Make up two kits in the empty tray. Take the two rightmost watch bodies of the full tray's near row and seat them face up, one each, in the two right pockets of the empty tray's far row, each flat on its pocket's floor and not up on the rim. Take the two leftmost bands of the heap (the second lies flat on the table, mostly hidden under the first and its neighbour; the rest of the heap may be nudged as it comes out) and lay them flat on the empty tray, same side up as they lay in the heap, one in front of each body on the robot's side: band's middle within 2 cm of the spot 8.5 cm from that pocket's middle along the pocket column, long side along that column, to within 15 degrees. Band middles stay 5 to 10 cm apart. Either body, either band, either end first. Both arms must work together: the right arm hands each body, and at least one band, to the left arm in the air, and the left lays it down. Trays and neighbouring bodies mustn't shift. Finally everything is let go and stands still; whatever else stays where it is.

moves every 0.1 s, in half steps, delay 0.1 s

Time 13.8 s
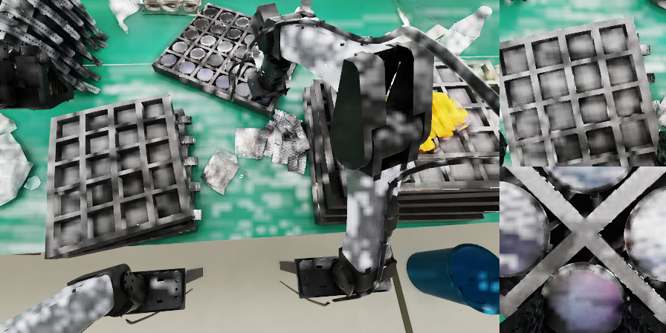C568 R511632360492597524595499532048 L428567306500588548600498503094

R482390500515498519500 L543516543509534496493
R469382495509498530500 L554518553510542494493
R457386487498496542500 L569526563510552494493
R450390483489494551500 L573530568513554493500
R445396476485492555500 L573528568515556492495
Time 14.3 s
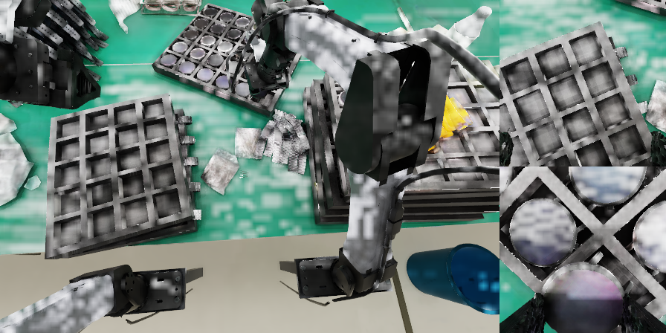C568 R506622359479595524593512534048 L437572313513586549598496481085

R448408470478494556500 L573524568515556492500
R449424464473494556500 L574522570515558492495
R447434463469492556500 L577524569515558492500
R443448461467490555500 L577524565516560490495
R443454461464490556500 L578522563516560490500
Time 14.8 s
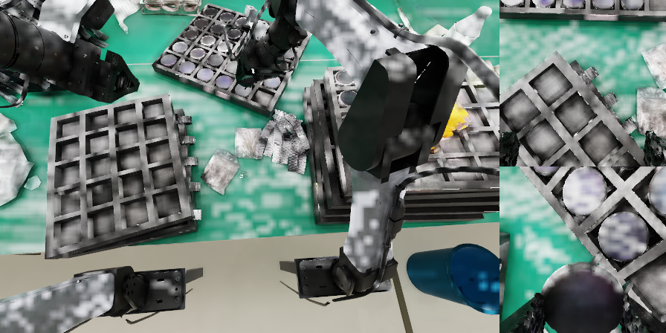C568 R496609356451586512584543534048 L448578325530583546587495452077

R444452460464492556500 L579520561516560490495
R445444462466492557500 L580518562518560491500
R444438464468492558500 L579508564521560491495
R447436468468492558500 L576500562522558489500
R461446475474494545500 L558492544519544490500
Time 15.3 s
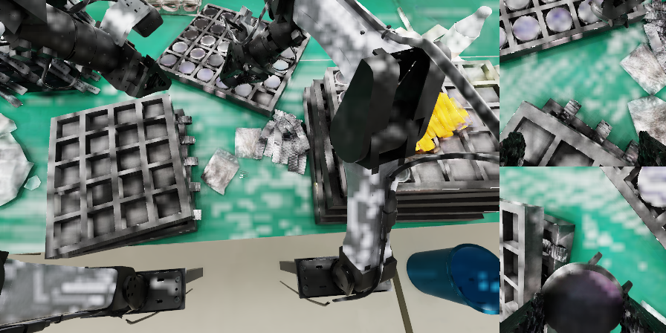C568 R485604350427568493565572526048 L461586337547580536565496424070

R466448478478494543500 L553492537517540489500
R470448480480494539500 L550492530515538490500
R472448481481494537500 L550492533515536490500
R475452483481496535500 L547500527510532489500
R482458486485496528500 L537498515506524492500
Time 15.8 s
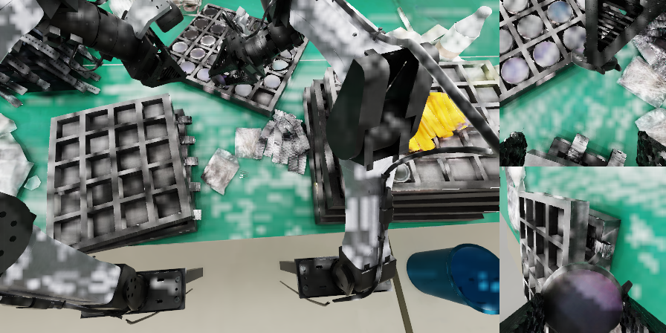C568 R481601348418556486553582520048 L466588342554578532552499415070

R482458486486496527500 L527490509506518492500
R482462486486496527500 L521486504505512491500
R480464487488496528500 L518488500502510492500
R480462487488496528500 L518490500502510492500
R481466488488496528500 L517490502502508492500
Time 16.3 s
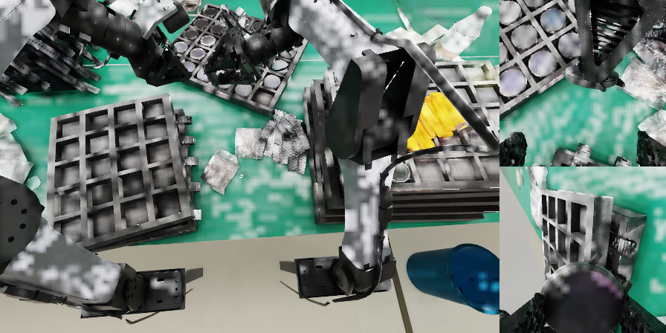C568 R479598347414548483546588514048 L468588343556577531549500413070

R481466488488496528500 L517490502502508492500
R484470487490496524500 L517490502502508492500
R488472489492496520500 L515490501502508492500
R489472490495496518500 L515490501502508492500
R491472491496496516500 L515490501502508492500
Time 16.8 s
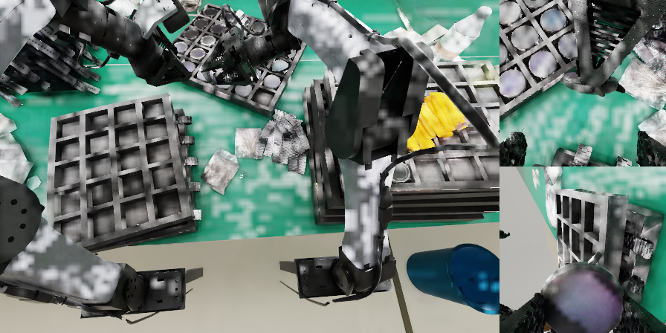C568 R478597347411541481540591510048 L468588343556577531549500413069

R491474491497496514500 L515490501502508492500
R494474490498496512500 L515490501500508491500
R494474490498496512500 L515492501501506494500
R494474490498496512500 L510498498498504495500
R494474490498496512500 L508500497
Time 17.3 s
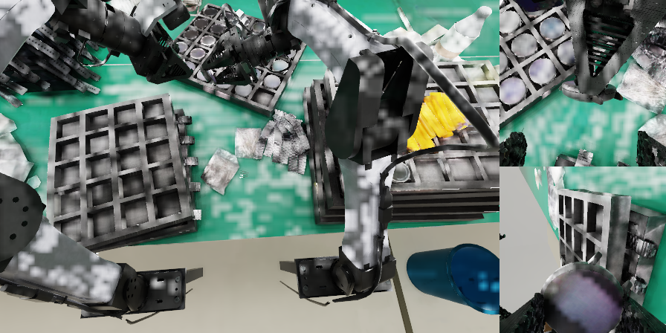C568 R478597347411541481540591510048 L469587344558575531547501412069

R494474490498496512500 L508502497
R494474490498496512500 L506502497
R493476492499496511500 L506502497
R495482493500496509500 L506502497
R497486494 L505502498
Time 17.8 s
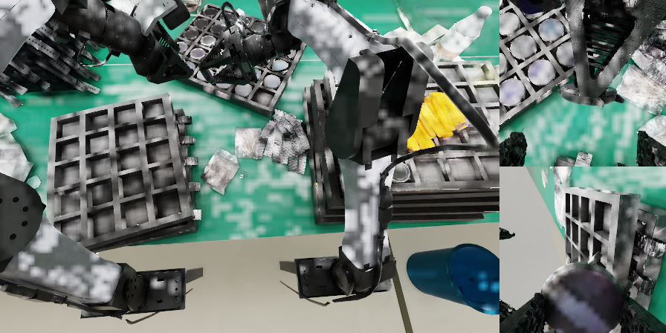C568 R477595346409537480536593509048 L469586343559575531547500412069

R497488496 L505502498
R499490497 L505502498
R499492497 L504502497
R498492499 L504500497
R498492499 L504502497
R498492499 L504502497
R498492499 L504502497
R498492499 L504502497
R498492499 L504502497
R498492499
R498492499
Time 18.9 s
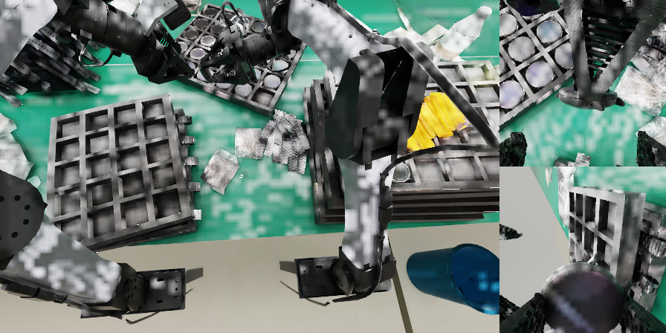C568 R477594346409536479535593509048 L470587344560574530546499411069

R498492499
R498492499
R498494499
hold
hold
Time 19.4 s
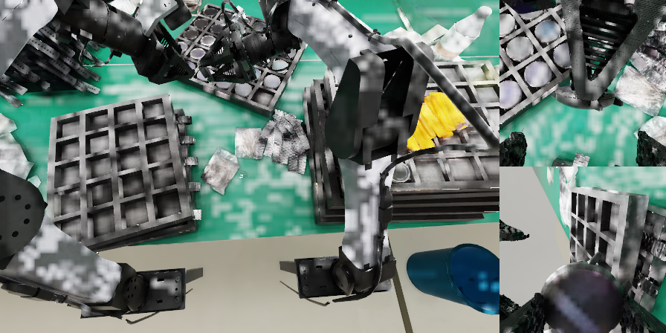C568 R477594346409535479534594511048 L470587343560574530546499411068

hold
L511510506500500500494
L524520510500500500494
L533528515500500500495
L530530520
L521534520499494502500
L507530517499492502500
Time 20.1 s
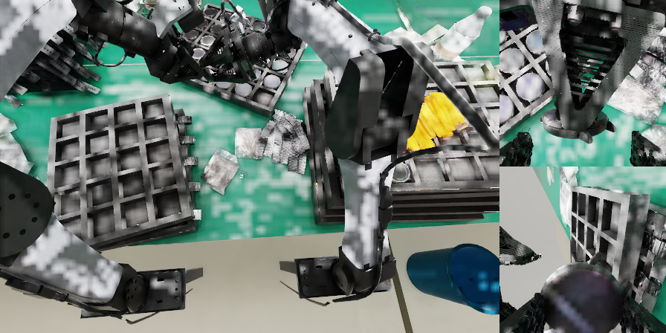C568 R477593346409535479534594511048 L476588344562574528542499409062

L503530515498490504500
L503530515498490504500
L505532516498490504500
L505534516497490505500
L502536517497490505500
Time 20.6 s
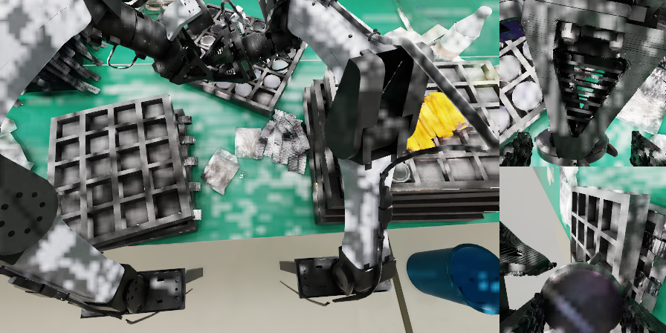C568 R477593346409535479534594511048 L480590345562573528542499409062

L498534517497490505500
L495530513497490505500
L490526511497490505500
L488524510497490505500
L488524510497490505500
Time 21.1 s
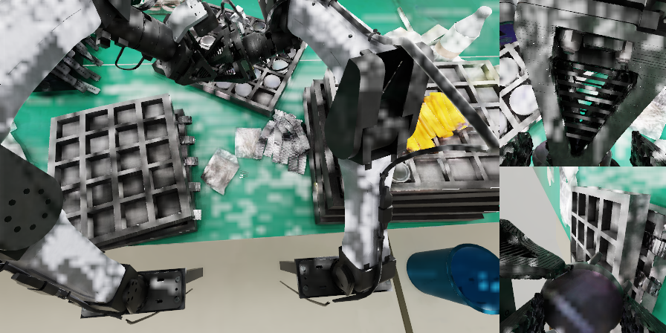C568 R477593346409535479534594511048 L481591346562573528542499409062

L488524510497490505500
L488524510497490505500
L488524510497490505500
L488524510497490505500
L492520507498492504500
L493512505501494503500
L495504504
L496500503
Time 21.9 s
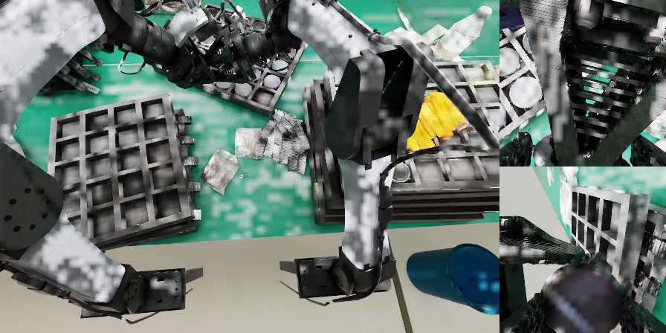C568 R477593346409535479534594511048 L480595347560575529545498411062

L498496504
L497496501
L497494501
L498496499
L498496499
L498496499
L498494499
L498494499
L498494499
L498494499
L498494499
L498496499
L498494499
L498494499500500500495
L498494499500500500495
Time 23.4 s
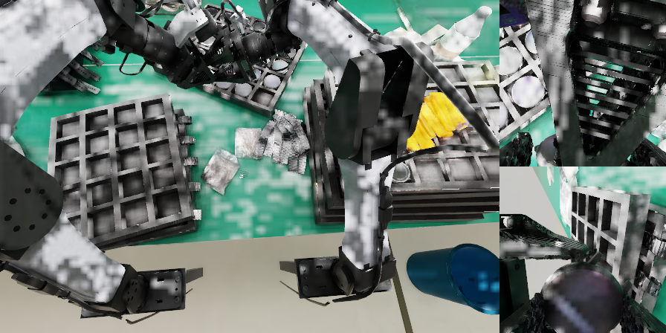C568 R477593346409535479534594511048 L480595347560575530546499411060

L498494499500500500495
L498494499500500500495
L498494499500500500495
L498494499500500500495
L498494499500500500495
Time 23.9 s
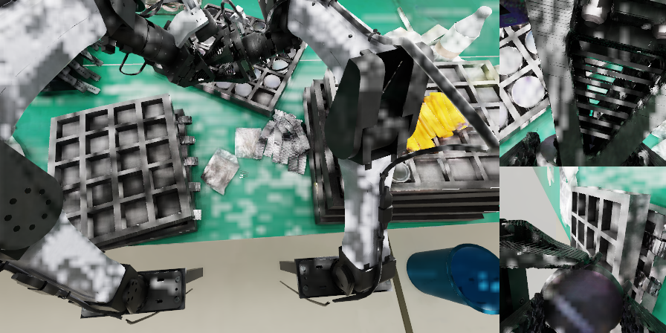C568 R477593346409535479534594511048 L480595347560575530546499411051

L500494500500500500495
L500494500502500501495
L500494500502500501495
L500494500502500501495
L500494500502500501508
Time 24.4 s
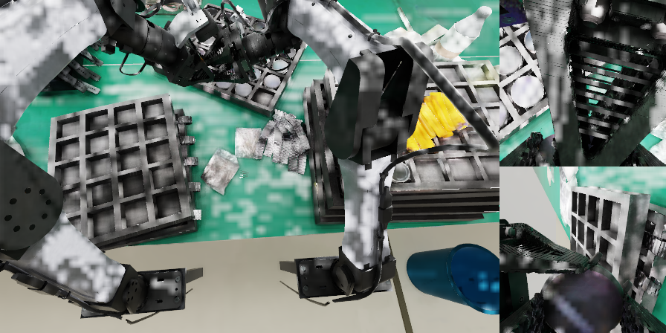C568 R477593346409535479534594511048 L480595347560575529546499411048

L500494500
L497494501
L497494501
L500494500
L500494500
L500494500
L497494501
L498494499
L499494502
L500494500
L497494501
L497494501
L497494501
L500494500
L500494500
L500494500
L500494500
L497494501
L497494501
L499494502
L500496500
L499496502
L499496502
L499496502
R502500501498500499540 L499496502
R502500501500500500540 L499496502
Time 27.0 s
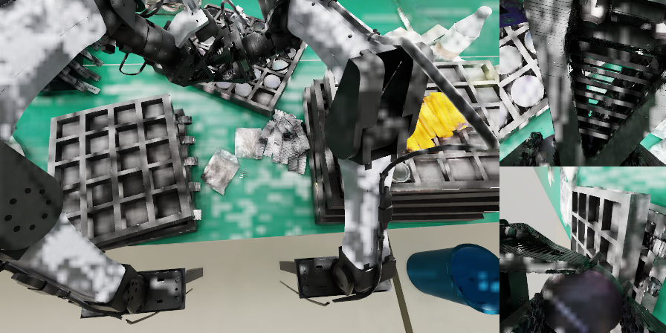C568 R477593346409535479534594511064 L479595347559575529546499411049

R501502498498500499525 L500494500
R501506498 L500494500
R501506498 L503494499
R501506498 L503494499
R502506496 L502494501
R501506498 L486492497
R502506496 L470490493
R502506496 L473490491
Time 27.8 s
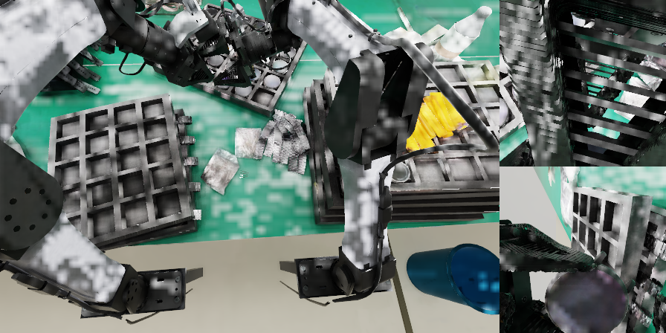C568 R476593346409535479533594511088 L479595347558576529546499411049

R501506498 L469488490
R501506498 L472484488504506497500
R501506498 L476482485505506496500
R502506496 L479480484505506496500
R502504496 L485478485505506494500
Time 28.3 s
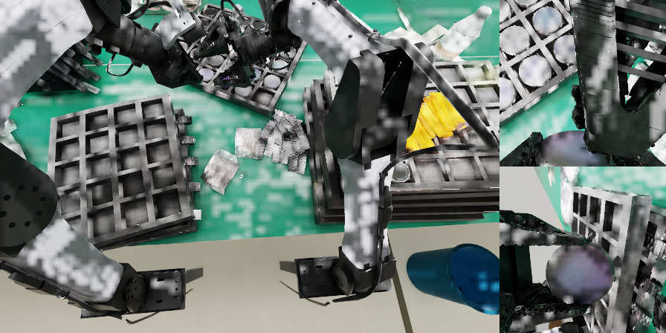C568 R476593346409535479533594511088 L472596347556577529548498412049

R501504498 L495476484513508480500
R501506498 L501476485519508467500
R501504498 L506476485525508457500
R501506498 L512472495530510450500
R503504499 L517466502536510449500
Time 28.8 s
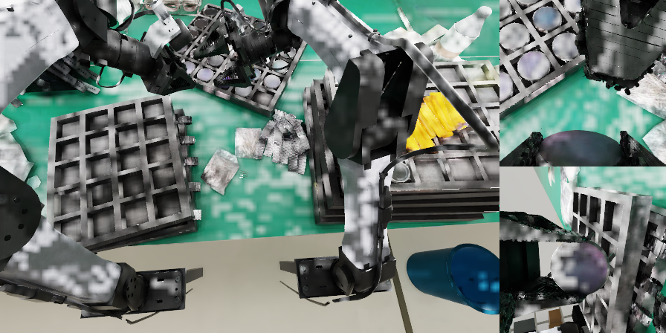C568 R476593346409535479533594511088 L469598344565569532548496412049

R501504498 L518462505538508445500
R501504498 L517458502538508445500
R501504498 L516452504539508443500
R503504499 L514448503540508444500
R501504498 L512448499540508444500
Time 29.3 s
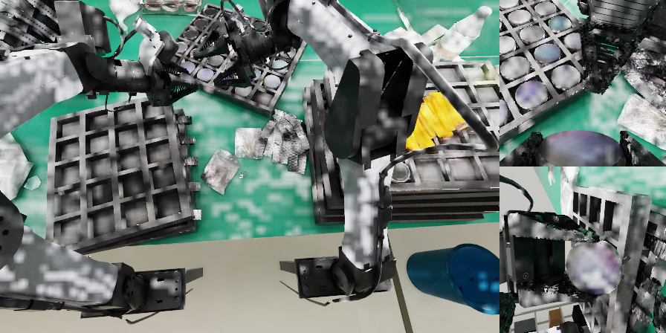C568 R477593346409535479533594511088 L470600345580543541548494412049

R501504498 L511446497541508447500
R501504498 L507442495543510448500
R503504499 L505444494544510451500
R501504498 L505458491541510452500
R501504498 L502476488528510463500
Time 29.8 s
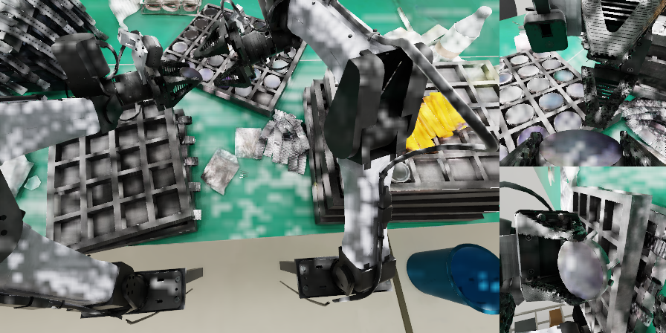C568 R477593346409535479534594511088 L472596347588511546547497412049

R503504499 L501482480523508474500
R503504499 L500478478517508484500
R503504499 L498478478515506492500
R501504498 L499490481509504496500
R501504498 L497504485
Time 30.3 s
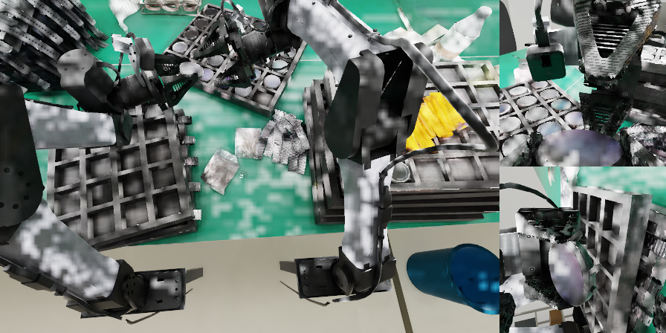C568 R477593346409535479534594511088 L472592346590497544544499410049

R503504499 L496510487
R503504499 L496514487
R501504498 L496516487
R501504498 L496516487
R503504499 L496518487
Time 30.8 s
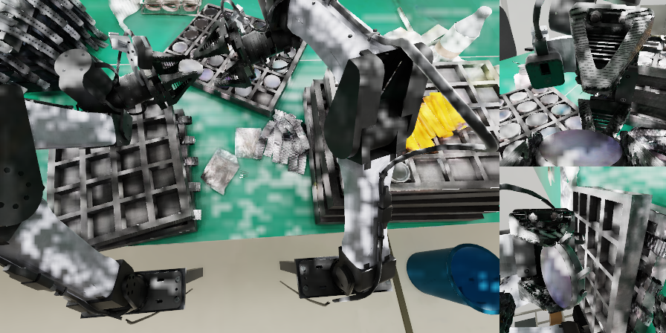C568 R477593346409535479534594511088 L472591346590496544544500410049

R503504499 L496518487
R501504498 L496518487
R503504499 L496518487
R503504499 L496518487
R501504498 L497516489
R501504498 L498512495
R501504498 L499508497
R503504499 L500504500
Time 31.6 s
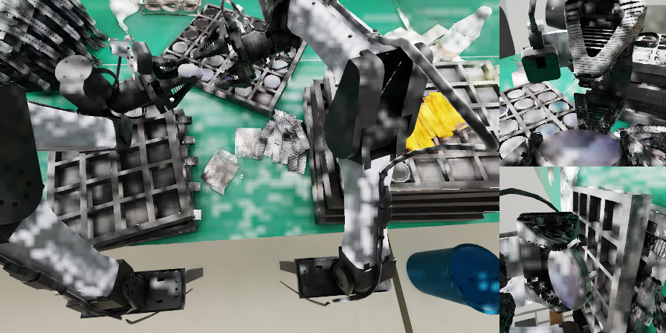C568 R477593346409535479534594511088 L472593345590496543544500410049

R501504498
R501504498
R503504499
R503504499
R501504498
R501504498
R501504498
R503504499 L514500503
R501504498 L529498506
R503504499 L526498507
R503504499 L531496510
R501504498 L528496515
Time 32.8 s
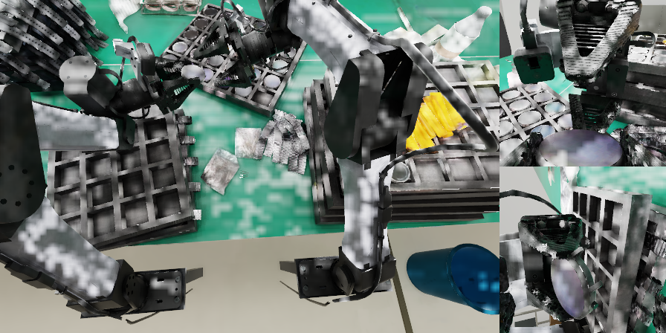C568 R477593346409535479534594511088 L474593344591496542542500409049

R501504498 L529494518
R503504499 L520494517
R503504499500500500495 L517492520502494501500
R501504498500500500495 L517490520504494502500
R503504499500500500490 L520488522504494502500
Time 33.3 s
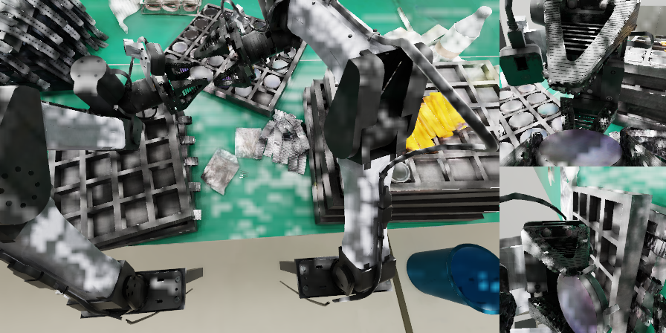C568 R477593346409535479534594511083 L478594344591497541541497409049

R503504499500500500490 L523486521504494502500
R501504498500500500490 L522484523505494503500
R501504498500500500490 L515484524508494502500
R501504498500500500490 L509482521508494502500
R503504499498502499490 L505482521508494502500
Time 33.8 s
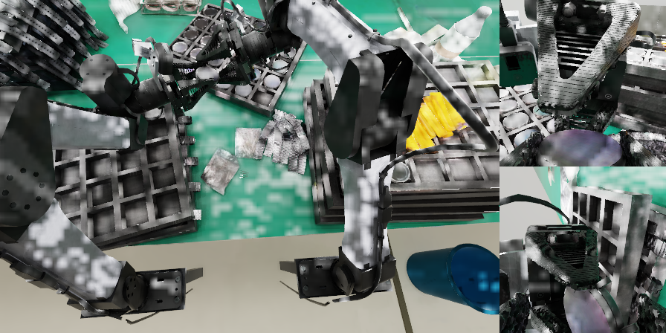C568 R477593346409535479534594510064 L481594345591497541541496409049

R503504499500500500490 L504484518508494502500
R501504498498500499494 L504484518508494502500
L504484518508494502500
L505484516508494502500
L505484516508496502500
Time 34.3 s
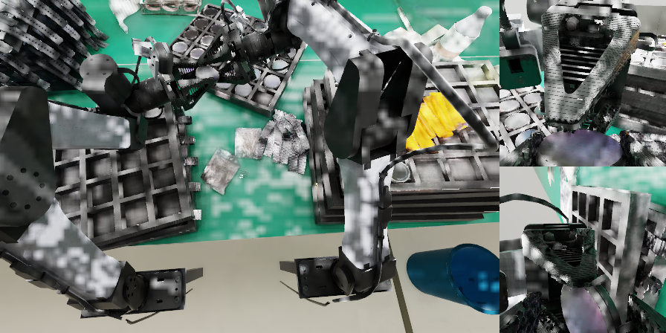C568 R477593346409535479534594510057 L481594345591497542542496409049

L505484516508496502500
L505484516508496502500
L505484516508496502500
L505484516508496502500
L506486514505496503500
L504494509
L502498505
L501496503
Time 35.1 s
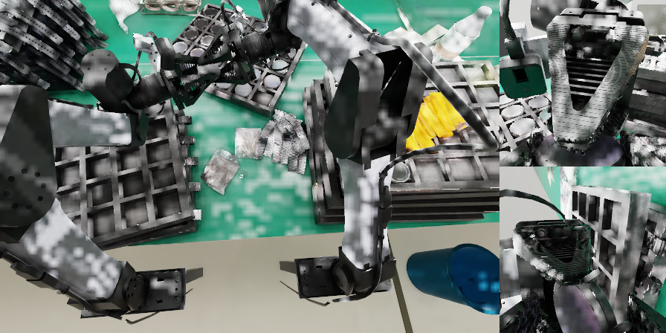C568 R477593346409535479534594510057 L482593347590497543543499410049

L499494502
L499492502
L500492500
L500492500
L500492500
L500492500
L500492500
L500492500
L500492500
R502500501500500500495 L500492500
R502500501500500500495 L500492500
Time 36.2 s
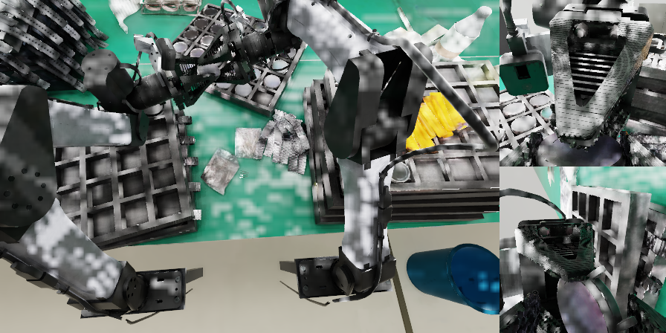C568 R477593346409535479534594510053 L481593347590498544543498410049

R502500501500500500490 L500492500
R502500501500502500490 L501492498
R500500500500502500490 L501494498
R502500501500502500490 L501494498
R502498501500502500490 L501494498
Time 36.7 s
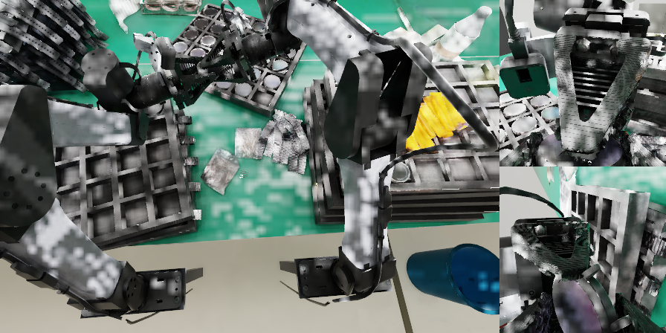C568 R477594345409536479534593510037 L481593347590498544544499410049

R500494500500502500490 L501494498
R500494500500500500490 L501494498
R498492499500500500490 L501494498
R496492498501500503490 L502494496
R496492498501500503490 L502494496
